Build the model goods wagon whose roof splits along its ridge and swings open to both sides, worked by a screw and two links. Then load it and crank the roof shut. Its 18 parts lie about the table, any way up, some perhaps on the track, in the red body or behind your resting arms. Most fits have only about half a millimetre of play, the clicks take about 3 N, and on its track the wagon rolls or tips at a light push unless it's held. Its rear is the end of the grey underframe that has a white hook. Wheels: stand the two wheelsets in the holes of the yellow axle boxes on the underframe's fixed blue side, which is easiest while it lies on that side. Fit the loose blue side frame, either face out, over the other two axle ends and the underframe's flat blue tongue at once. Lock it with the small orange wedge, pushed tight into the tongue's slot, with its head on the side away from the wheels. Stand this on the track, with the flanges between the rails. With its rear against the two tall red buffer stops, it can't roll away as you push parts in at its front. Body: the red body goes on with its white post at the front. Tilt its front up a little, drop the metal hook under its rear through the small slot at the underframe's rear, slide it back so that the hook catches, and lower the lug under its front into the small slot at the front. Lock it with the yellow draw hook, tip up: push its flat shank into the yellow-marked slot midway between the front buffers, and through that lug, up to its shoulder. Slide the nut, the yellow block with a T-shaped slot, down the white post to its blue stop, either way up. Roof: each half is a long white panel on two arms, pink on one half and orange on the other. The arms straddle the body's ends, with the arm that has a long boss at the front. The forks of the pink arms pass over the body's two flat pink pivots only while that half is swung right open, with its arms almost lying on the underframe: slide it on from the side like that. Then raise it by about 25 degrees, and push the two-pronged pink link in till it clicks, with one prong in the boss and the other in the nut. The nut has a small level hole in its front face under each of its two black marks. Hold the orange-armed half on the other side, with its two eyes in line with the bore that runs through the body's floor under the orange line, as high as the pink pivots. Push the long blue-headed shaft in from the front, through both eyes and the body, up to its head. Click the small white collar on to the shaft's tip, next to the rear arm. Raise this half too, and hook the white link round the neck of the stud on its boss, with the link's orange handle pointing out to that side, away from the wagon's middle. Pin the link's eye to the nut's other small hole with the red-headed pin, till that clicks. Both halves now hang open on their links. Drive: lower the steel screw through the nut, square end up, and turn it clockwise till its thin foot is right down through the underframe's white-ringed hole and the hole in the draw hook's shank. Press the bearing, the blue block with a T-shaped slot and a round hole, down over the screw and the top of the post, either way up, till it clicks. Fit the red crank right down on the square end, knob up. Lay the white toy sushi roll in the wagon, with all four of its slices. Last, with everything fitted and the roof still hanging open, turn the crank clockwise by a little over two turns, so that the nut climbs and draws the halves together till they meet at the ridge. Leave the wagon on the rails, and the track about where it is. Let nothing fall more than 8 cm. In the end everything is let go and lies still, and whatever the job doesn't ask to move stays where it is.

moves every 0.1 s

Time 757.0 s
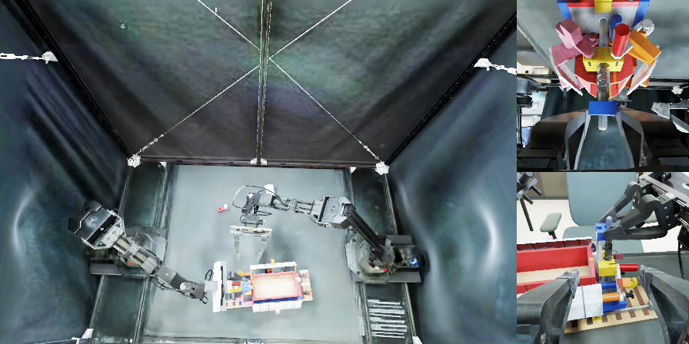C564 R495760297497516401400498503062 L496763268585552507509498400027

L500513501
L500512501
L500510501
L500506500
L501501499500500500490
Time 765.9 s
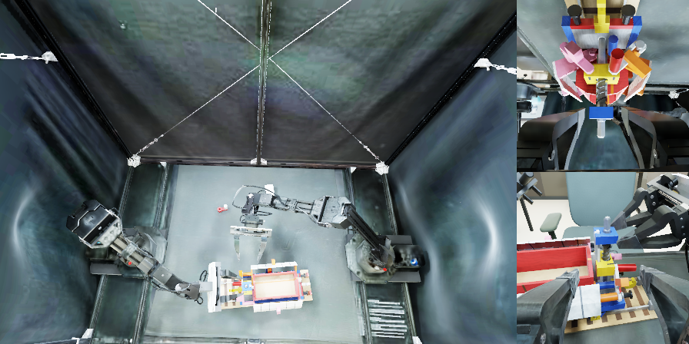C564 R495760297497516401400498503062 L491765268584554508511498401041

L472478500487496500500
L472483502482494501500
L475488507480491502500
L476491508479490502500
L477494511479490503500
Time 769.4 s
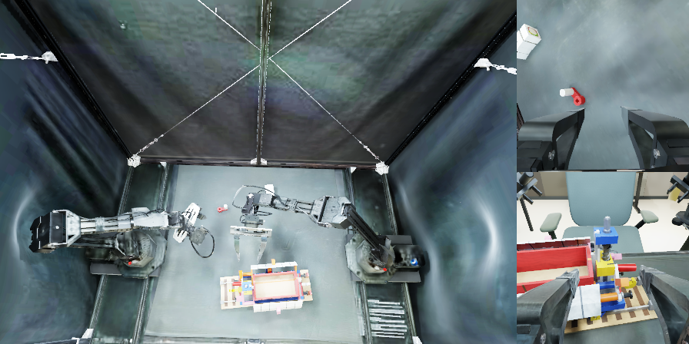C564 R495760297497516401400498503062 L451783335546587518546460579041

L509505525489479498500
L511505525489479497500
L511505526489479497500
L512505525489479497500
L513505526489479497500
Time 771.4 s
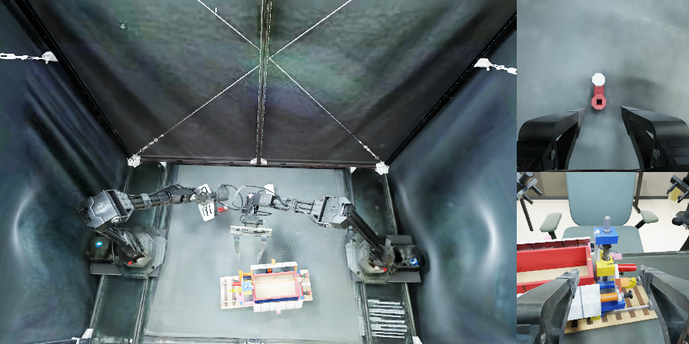C564 R495760297497516401400498503062 L460799355539592507473504596041

L505493507502500498500
L505492505502500498500
L505492506502500498500
L505492506502500498500
L505491506503500498500
L505492506503500498500
L505492507502500497500
L506492506502500497500
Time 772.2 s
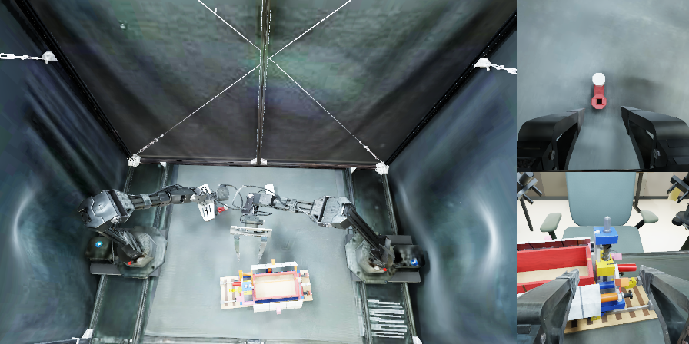C564 R495760297497516401400498503062 L460799354538592506473505596041

L506492506502500497500
L505492506503500498500
L504493506503500498500
L505491506503500498500
L505492506502500498500
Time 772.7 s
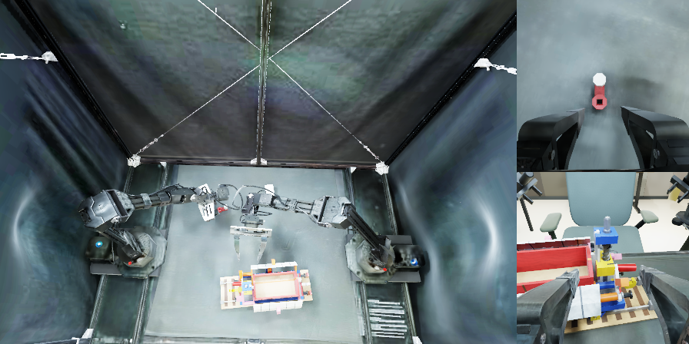C564 R495760297497516401400498503062 L460799355538592507472504596041

L505492506502500498500
L505492506502500497500
L506492506502500497500
L506492506503501498500
L505492506503501498500
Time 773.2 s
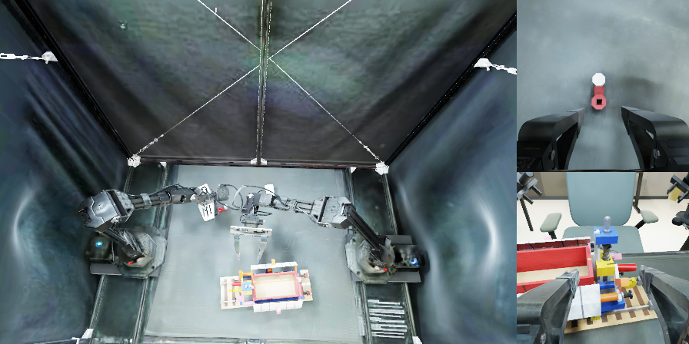C564 R495760297497516401400498503062 L460799354538592506472505596041

L505492506502500498500
L505492506502500498500
L505492506502500497500
L505492506502500497500
L506491507503500497500
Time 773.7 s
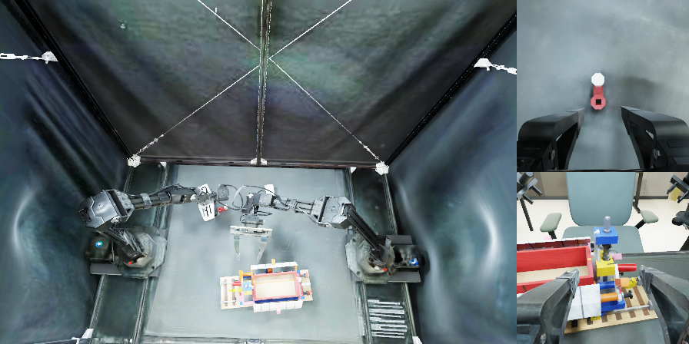C564 R495760297497516401400498503062 L460799354539592506473505596041

L505492506503500498500
L505492506502500498500
L505492507502500498500
L505492506502500498500
L505492506502500498500
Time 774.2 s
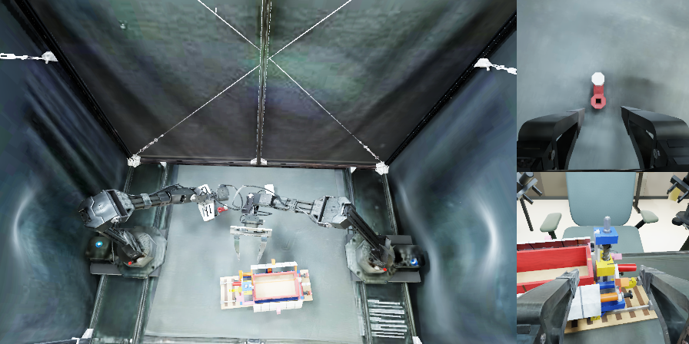C564 R495760297497516401400498503062 L460799354538592506473505596041

L506491507503500497500
L509497509503500497500
L512504511504500496500
L511510508503501498500
L508510506
L506506504
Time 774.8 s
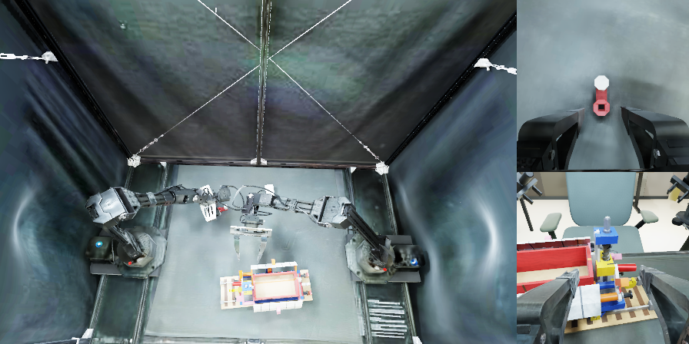C564 R495760297497516401400498503062 L462804356539592507472504596041

L507504503
L506505502
L505502502
L504502501
L504503501
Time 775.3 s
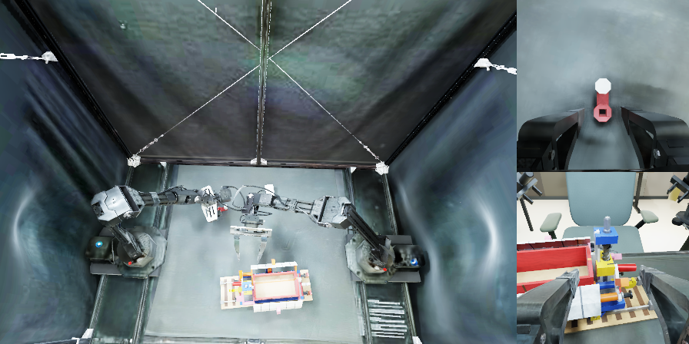C564 R495760297497516401400498503062 L462807356539592508472504596041

L503502501
L502499501
L504495503
L504493504502500498500
L505492505502500498500
L504493504
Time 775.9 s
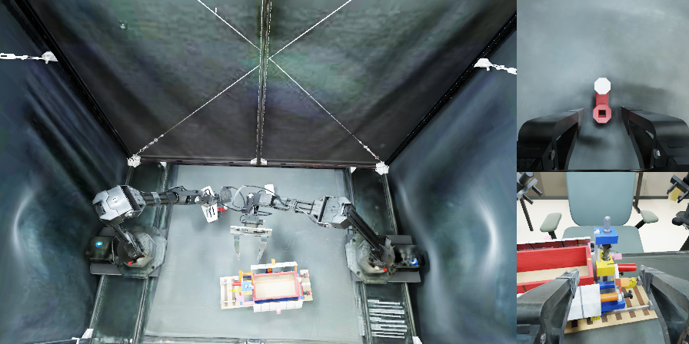C564 R495760297497516401400498503062 L463807356540592508472504596041

L505492504502501498500
L504493504502501498500
L505493505502501498500
L505493505502501498500
L504492505502500498500
L504493505502500498500
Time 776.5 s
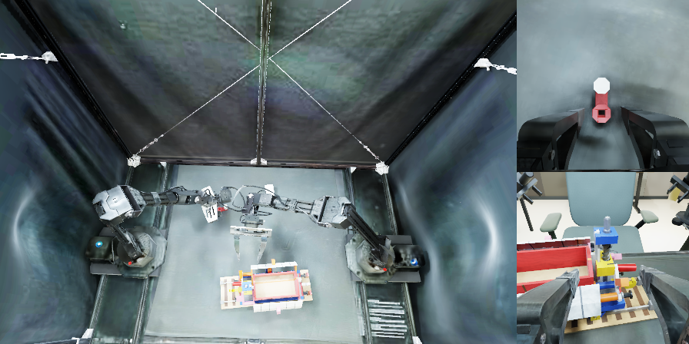C564 R495760297497516401400498503062 L463808356540592507473504596041

L504493505502500498500
L505492505502500498500
L505492506502500498500
L504493505502500498500
L505492506503500498500
L504493505503501498500
L505492505503501498500
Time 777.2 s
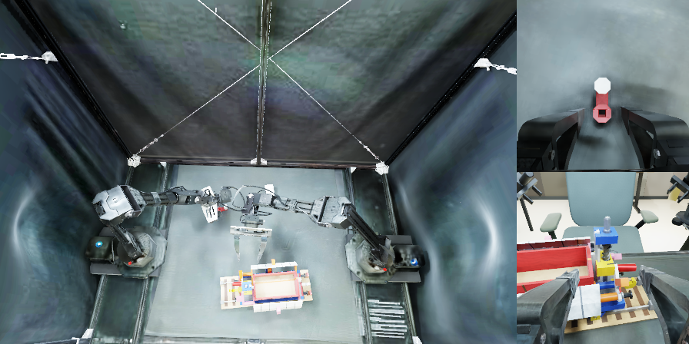C564 R495760297497516401400498503062 L462808356539592508472504596041

L505493505502501498500
L505493505502500498500
L508488508504500496500
L510484512505501495500
L510484511505501495500
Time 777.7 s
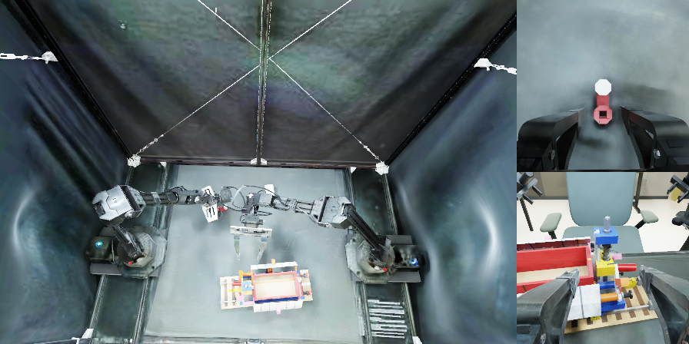C564 R495760297497516401400498503062 L463807356540591508473503596041

L508486509504500496500
L506490507503500497500
L505493505502500498500
L505493504
L505493504502500498460
L504493505502500498460
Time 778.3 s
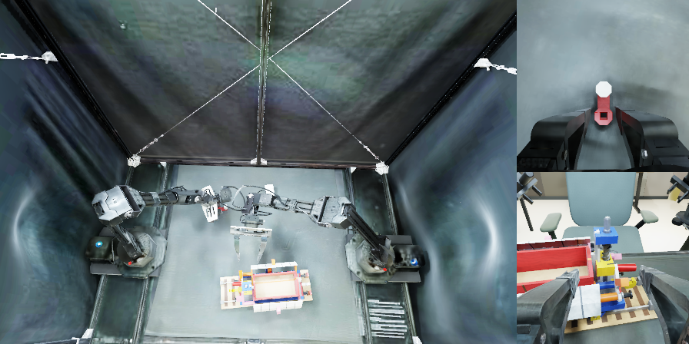C564 R495760297497516401400498503062 L463807357541591509473503596023

L504493505502500498473
L505493504502501498483
L505493505502500498483
L504493505502500498483
L504493505
L504493505
L504493505
L505493505
L505493504
L504493504
L504493505
L504494505
L505493504
L504494504
L504494505
L504494505
L503494504
L504494504
L504494504
L503494504
L504494505
L502482504
L501470503
L494460497502501498490
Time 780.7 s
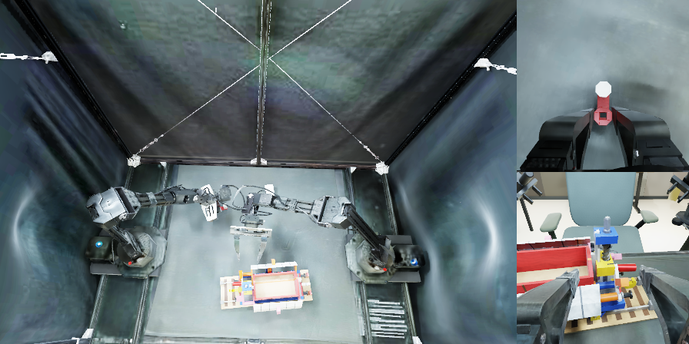C564 R495760297497516401400498503062 L463801356541591509473503596018

L486457490502502497490
L482456478502504496490
L478459468501506496490
L483461460502509495490
L488463453503512494490
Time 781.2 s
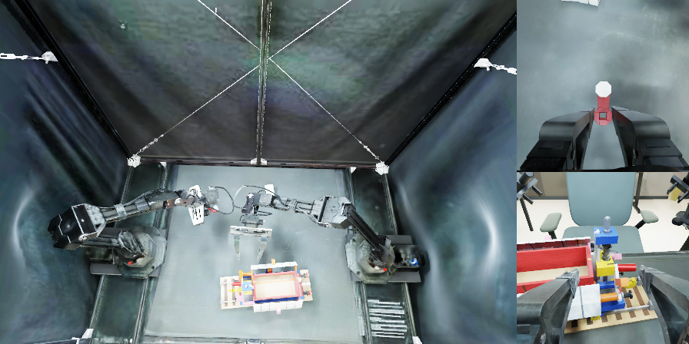C564 R495760297497516401400498503062 L456784348547588508479502598018

L494466449503516494490
L497467448503518494490
L502469448502519495490
L505471447502520495490
L508474452501519497490
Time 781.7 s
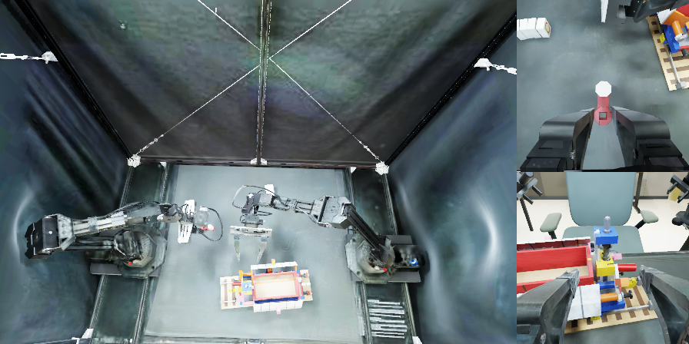C564 R495760297497516401400498503062 L455769323556583496508499600018

L510475458501518497490
L511478465501515498490
L513478466501515499490
L515478464500515500490
L516479465500515500490
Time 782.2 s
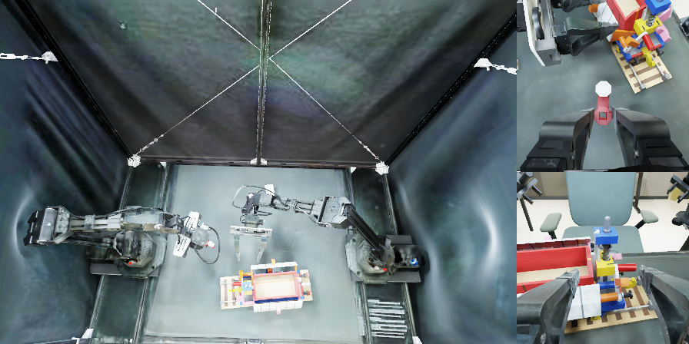C564 R495760297497516401400498503062 L460761308555582484532498595018

L517481465500514501490
L518482465500514502490
L519483466501513502490
L521483466501512502490
L523483465501512502490
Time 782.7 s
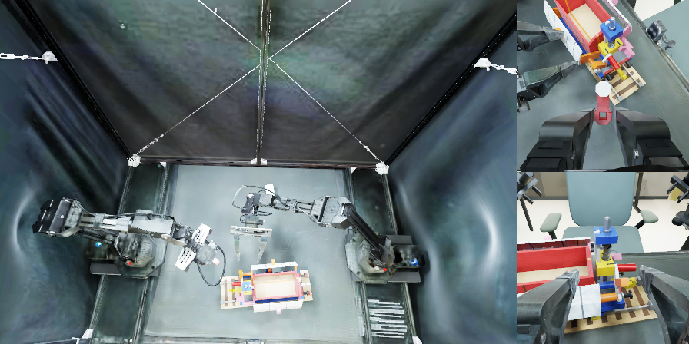C564 R495760297497516401400498503062 L467754293547584474550499587018

L523484466501511502490
L525487468501510503490
L529487468501509504490
L529489470501508504490
L532492472502507504490
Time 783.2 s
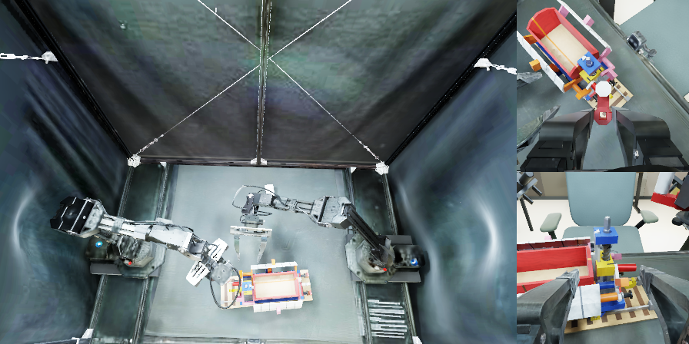C564 R495760297497516401400498503062 L478750280537588470561501579018

L532494476502505504490
L529496480502504503490
L525496487501502502490
L522497491
L521498493501500501490
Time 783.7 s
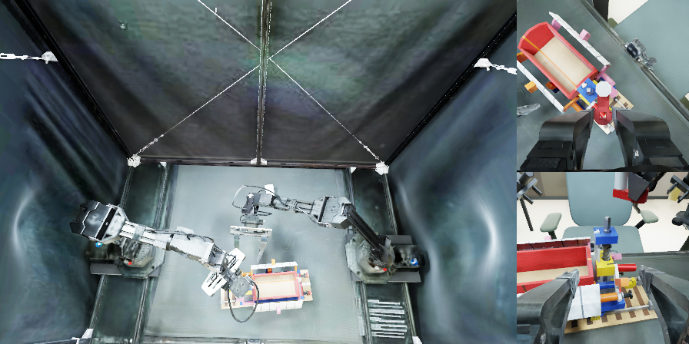C564 R495760297497516401400498503062 L488750274531590471564503576018

L514497495
L511496497
L511496498
L512496498
L512496500
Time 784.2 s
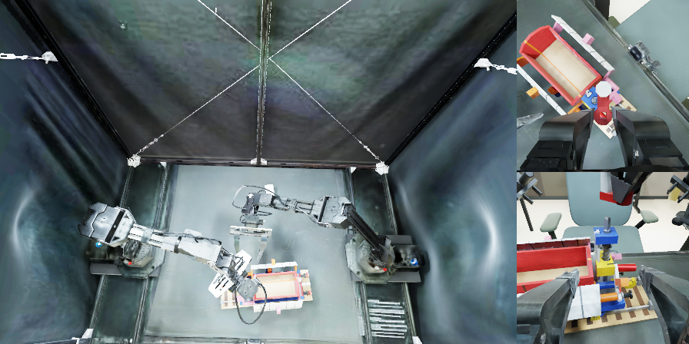C564 R495760297497516401400498503062 L492751273530591471564503577018

L512496501500499499490
L509495501
L506495501
L505494501
L504493500
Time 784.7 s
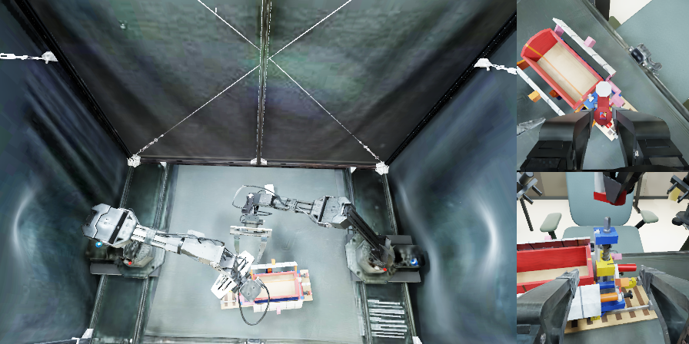C564 R495760297497516401400498503062 L494751273529591472564503576018

L501494500499500498490
L501495499
L501495500
L501496500
L501495500
L501496500
L500496500
L500495500
L500495500
L500496500
L500496500
L501495501
L501495500
L500496500
L500496500
L500496500
L504500502
L509503503501500498490
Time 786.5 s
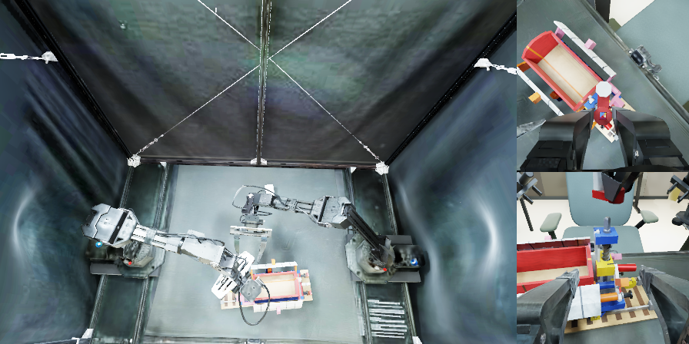C564 R495760297497516401400498503062 L495751272530591471564503577018

L510505504
L510507503502501499490
L507507503
L504508503501500500490
L502507502
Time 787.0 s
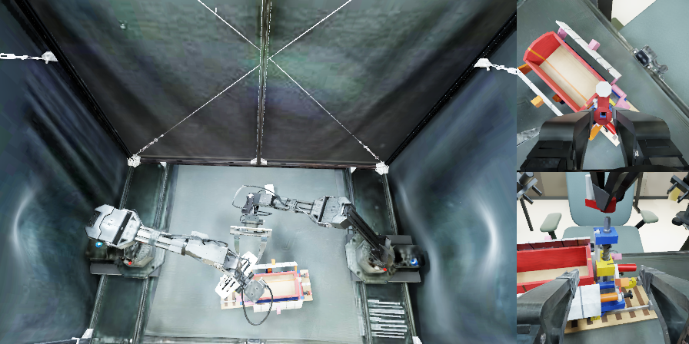C564 R495760297497516401400498503062 L497754273531591472565501576018

L500508503
L500509503
L500507503
L500505503
L499501501
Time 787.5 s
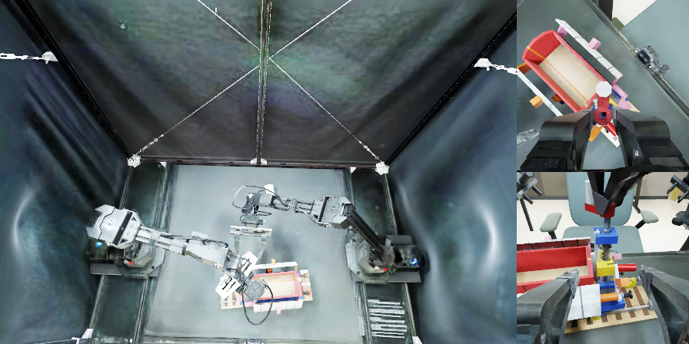C564 R495760297497516401400498503062 L497755273531591472565501576018

L499497499
L499497499
hold
L501498500
L501497499
L502497500
L502499500
L501498500
L501498499
L502497500
L501498499
L502497499
L502497499
L502499500
L501498500
L501498500
hold
L502497499
L504499500
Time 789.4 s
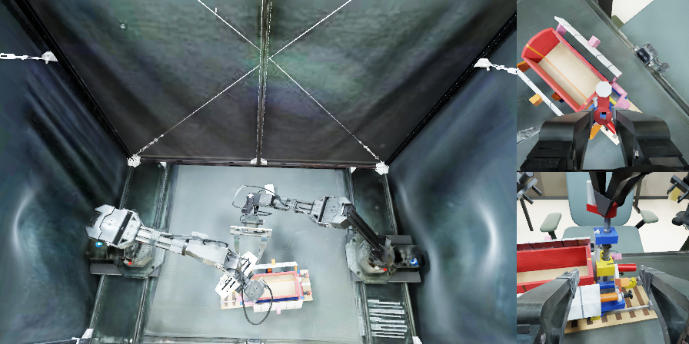C564 R495760297497516401400498503062 L497755273530591473565501576018

L506500501499499499490
L504503502
L501506502500498500490
L500508502
L499508502501500501490
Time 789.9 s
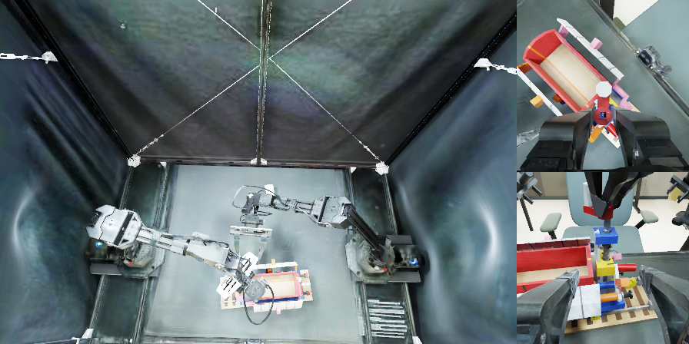C564 R495760297497516401400498503062 L498756273532591473564501577018

L499507500
L498508499
L498509500
L498511501
L497510501
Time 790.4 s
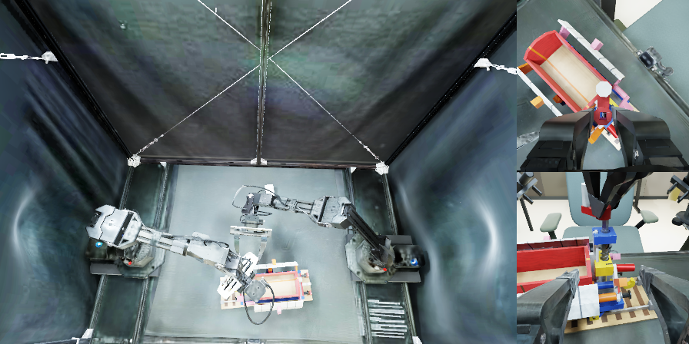C564 R495760297497516401400498503062 L499756273533590473563500577018

L496510501
L496507500500501502490
L496503500500501501490
L496504500
L497505500
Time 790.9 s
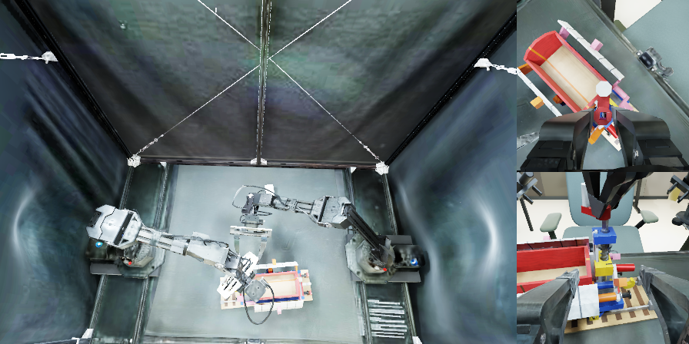C564 R495760297497516401400498503062 L499756273533590472564500577018

L497505500
L496504500
L496505500
L496505500
L496505499
L497505500
L497505500
L496505500
L496505500
L497505500
L496505499
L496505500
L497505500
L497504499
L497502498501500502490
L497497499501499501490
L495492498
L496493497
L498493497
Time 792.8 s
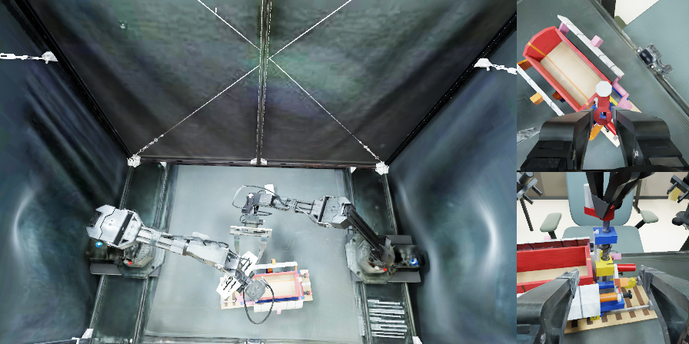C564 R495760297497516401400498503062 L497756274531591474563501578018

L499496497
L499500498
hold
L498499498
L498500498
